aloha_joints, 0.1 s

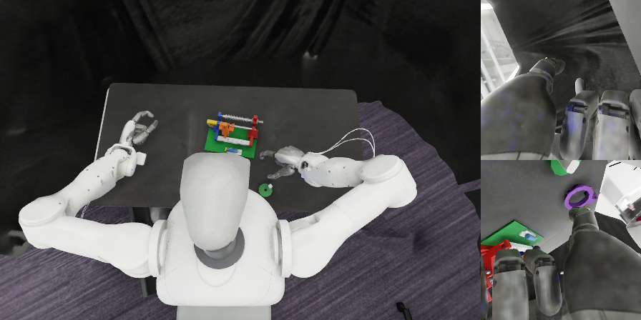R joints 119 -56 -78 109 -69 -34 21, 315 -180 87, -17 55 -82, -94 -33 -3, 72, tips -49 -59 201, -46 -143 198, -17 -77 100, 3 -78 93, 23 -84 83. L joints 82 -77 -23 99 -16 -24 22, 491 276 185, 52 -84 -18, 77 55 -34, 30, tips -45 75 198, -43 114 198, -20 75 101, 1 77 96, 18 80 85. Camera -9 -42 1240, 30 -2 -95, -2 -100 1
[1.434, -1.339, -0.406, 1.736, -0.283, -0.417, 0.388, 0.32, -0.045, 0.075, 0.198, -0.043, 0.114, 0.198, -0.020, 0.075, 0.101, 0.001, 0.077, 0.096, 0.018, 0.080, 0.085, 2.075, -0.972, -1.354, 1.898, -1.212, -0.596, 0.363, 0.75, -0.049, -0.059, 0.201, -0.046, -0.143, 0.198, -0.017, -0.077, 0.100, 0.003, -0.078, 0.093, 0.023, -0.084, 0.083]

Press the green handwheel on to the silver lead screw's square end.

[1.434, -1.339, -0.406, 1.736, -0.283, -0.417, 0.388, 0.34, -0.045, 0.075, 0.198, -0.043, 0.113, 0.198, -0.020, 0.075, 0.101, 0.001, 0.077, 0.096, 0.018, 0.080, 0.085, 2.081, -0.969, -1.381, 1.908, -1.252, -0.603, 0.362, 0.77, -0.049, -0.059, 0.201, -0.046, -0.142, 0.199, -0.017, -0.077, 0.100, 0.003, -0.078, 0.093, 0.023, -0.084, 0.083]
